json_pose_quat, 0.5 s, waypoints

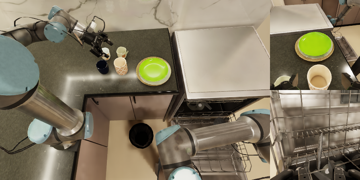R 531 -757 383, 21 36 -91, -27 91 30, 42. L 502 205 1045, 11 -69 -72, -99 -16 0, 87. Camera 33 -155 1662, 40 21 -89, 33 -94 -7
{"right": {"position": [0.531, -0.757, 0.383], "rotation": [0.130, -0.118, 0.970, 0.170], "gripper": 0.042}, "left": {"position": [0.502, 0.205, 1.045], "rotation": [0.243, 0.706, -0.600, 0.287], "gripper": 0.087}}

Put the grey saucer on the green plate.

{"right": {"position": [0.525, -0.750, 0.364], "rotation": [0.135, -0.107, 0.953, 0.249]}, "left": {"rotation": [0.244, 0.705, -0.600, 0.288], "gripper": 0.088}}
